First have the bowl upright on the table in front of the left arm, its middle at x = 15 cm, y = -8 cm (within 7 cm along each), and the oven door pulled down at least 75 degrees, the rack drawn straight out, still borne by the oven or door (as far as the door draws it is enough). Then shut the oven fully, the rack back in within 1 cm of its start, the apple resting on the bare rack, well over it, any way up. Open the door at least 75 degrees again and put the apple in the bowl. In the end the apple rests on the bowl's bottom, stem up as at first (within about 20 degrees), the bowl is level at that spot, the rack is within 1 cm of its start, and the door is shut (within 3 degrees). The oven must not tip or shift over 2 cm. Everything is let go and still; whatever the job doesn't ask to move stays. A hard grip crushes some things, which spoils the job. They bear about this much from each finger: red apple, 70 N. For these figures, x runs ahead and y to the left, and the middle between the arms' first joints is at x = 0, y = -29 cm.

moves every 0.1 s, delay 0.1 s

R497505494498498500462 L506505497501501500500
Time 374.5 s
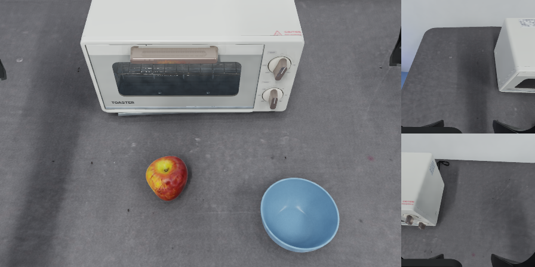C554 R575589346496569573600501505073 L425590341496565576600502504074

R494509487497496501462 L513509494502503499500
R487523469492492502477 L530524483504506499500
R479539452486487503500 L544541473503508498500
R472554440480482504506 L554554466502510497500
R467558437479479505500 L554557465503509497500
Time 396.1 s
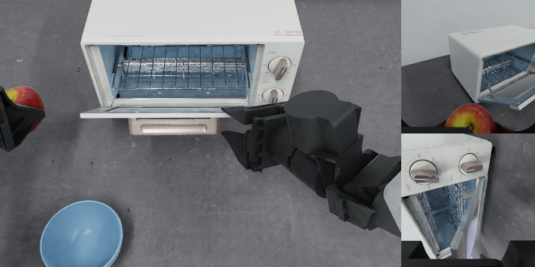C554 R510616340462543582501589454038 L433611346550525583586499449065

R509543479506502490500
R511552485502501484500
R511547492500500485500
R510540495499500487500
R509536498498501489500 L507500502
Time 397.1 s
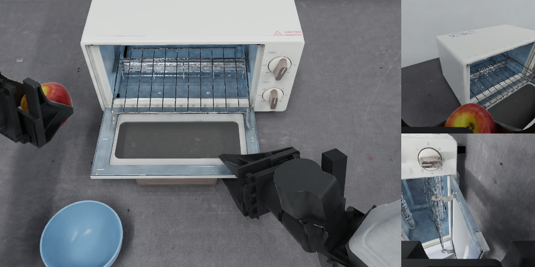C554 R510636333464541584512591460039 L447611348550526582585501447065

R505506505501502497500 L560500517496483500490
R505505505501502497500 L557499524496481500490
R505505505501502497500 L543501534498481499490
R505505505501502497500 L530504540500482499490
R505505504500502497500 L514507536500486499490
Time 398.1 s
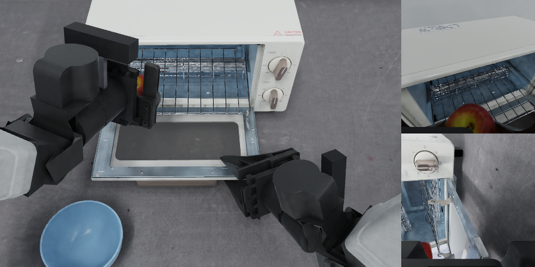C554 R511638334466542584514591461039 L475618360534533588593502464065

L507494508
L507495507
L506496505
L505497503
L503499501
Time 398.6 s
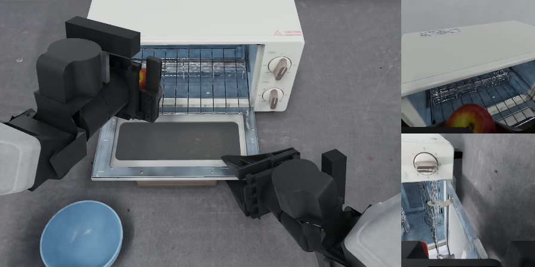C554 R511638334466542584514591460039 L476616362533531589594501465065

hold
hold
hold
L503503508
L506506515499499500490
L508510520
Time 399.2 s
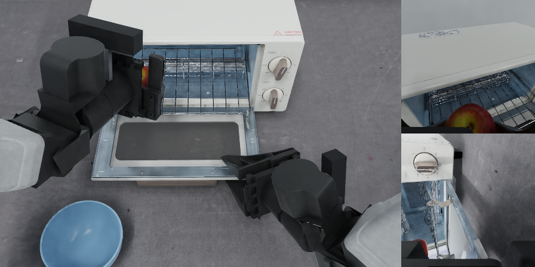C554 R511638334466542584514591460039 L478617363533531589594501465065

L508511522
L506511517
L503511513
L500506506
L499503503
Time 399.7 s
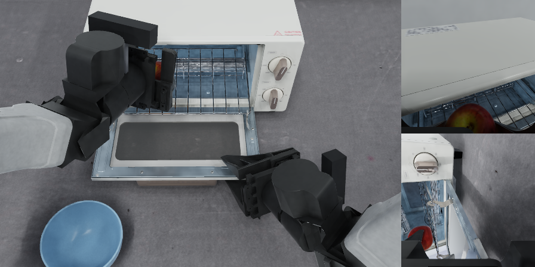C554 R511638334466542584514591460039 L481621371533532589594500465065

L498502501
L498502501
L498502501
L497502501
L498502501
L498502500
L499502500
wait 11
L500501499500500500514
L500500499500500500509
L500501499500500500507
hold
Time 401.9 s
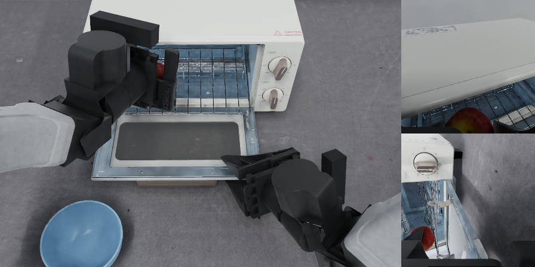C554 R511638334466542584514591460039 L481621371533531589594500465075

hold
L499502499
L498495496
L497488493
L494476485
L491463478
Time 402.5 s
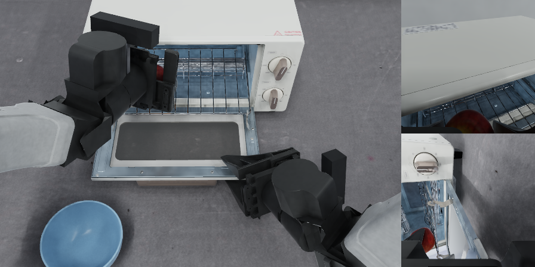C554 R511638334466542584514591460039 L481623369532536588594501465074

L487448468504500497500
L484446458504500497500
L482456447497498500500
L485465441492496502500
L489468444490494503500
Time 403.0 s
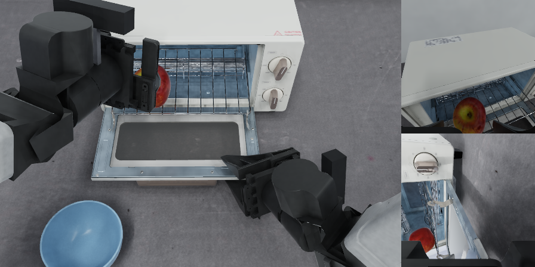C554 R511638334466542584514591460039 L475607352531541586594501466074

L492463452492492502500
L494461470497491499500
L495465481501492498500
L495476490502494497500
L495485494502496498500
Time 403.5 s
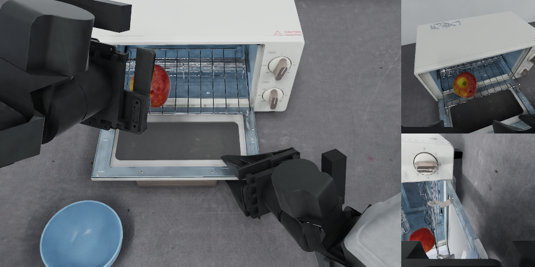C554 R511638334466542584514591460039 L474600338524552582596501471074

L496487496502497498500
L497487496503498498500
L498486497503499498500
L499486496503500498500
L499488497503500498500
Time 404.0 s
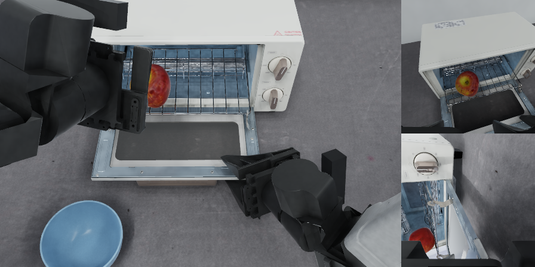C554 R511638334466542584514591460039 L473599338522552582597501474074

L500492498
L500497499
hold
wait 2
R500498500
R500495501501500500500
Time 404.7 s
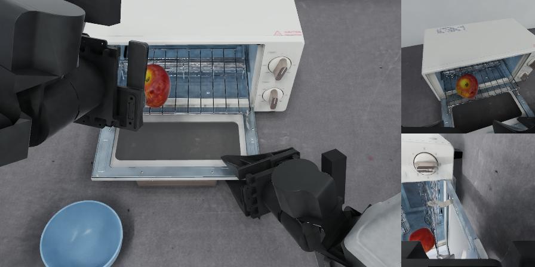C554 R511638334466542584515591460039 L472596337522550584597500474074

R500490501503500501500
R501486501504500501500
R501478500507501502500
R502471500509501503500
R504465501511502504500
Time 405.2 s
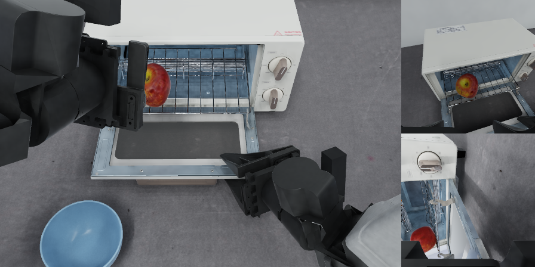C554 R511636334466541585515591462041 L472596337522550584597500474074

R506461502513503504500
R507461504510504504500
R509465504506504504500
R509468508500503503505
R507466514496503504505
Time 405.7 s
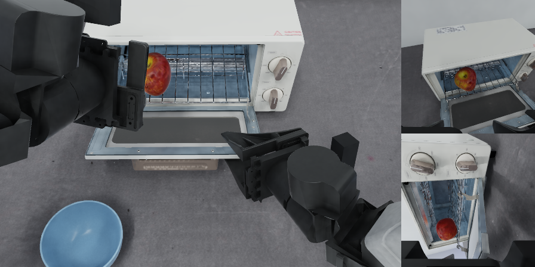C554 R510623336464530588509595471041 L472596337522550584597500474074

R505463521493503505506
R505463526491504506500
R506471529486504506505
R506479529482503506500
R505482527480503506500
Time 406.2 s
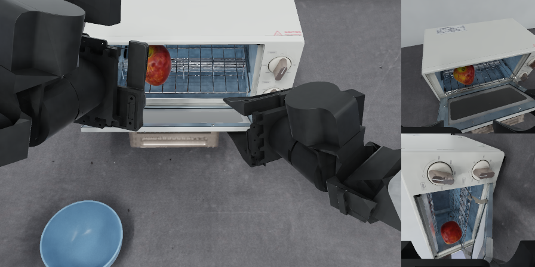C554 R511613344466546582510588454050 L472596337522550584597500474074

R503485528479503506500
R501490525479502505500
R500494522480502505500
R500495517484501504495
R500496514487501504495
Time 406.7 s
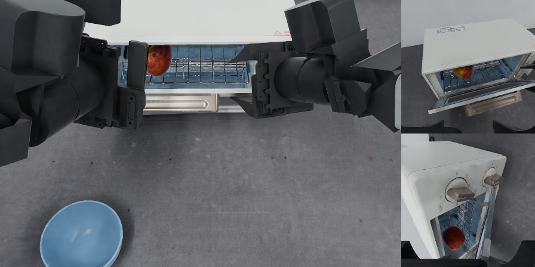C554 R513605354468566568506573432050 L472596337522550584597500474074

R501494510492501503491
R501493508496501502500
R502496503499501501494
R503498500500501500500
R504500494504501499500
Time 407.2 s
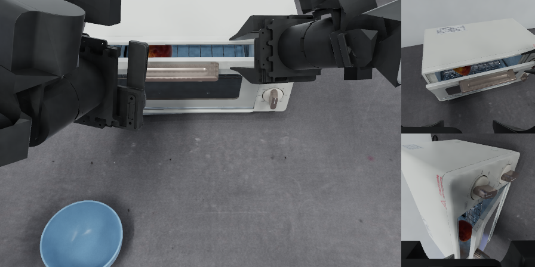C554 R513597359466567566503571429039 L472596337522550584597500474074

R504496490508501499500
R501501486512502498521
R498512483513503496521
R490524480520505494510
R488531478526508492500
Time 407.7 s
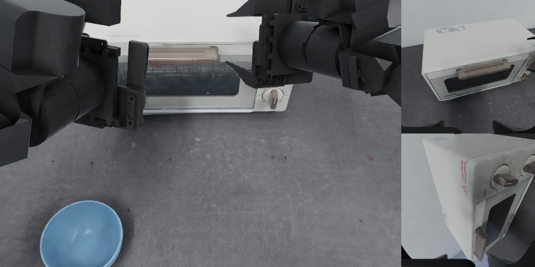C554 R510589358462549579498585447061 L472596337522550584597500474074

R489535480528511491500
R492538485528514489500
R498543507515514488500
R502558524498512484500
R505552528492509487500
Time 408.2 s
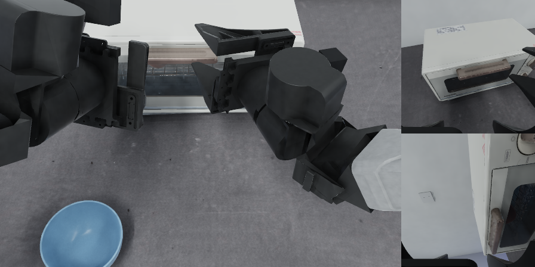C554 R499593354468513594496599485060 L472596337522550584597500474074

R504528527495506493500
R503516522497504497500
R502519518496503496500
R502524510496501496500
R502523509496501496500
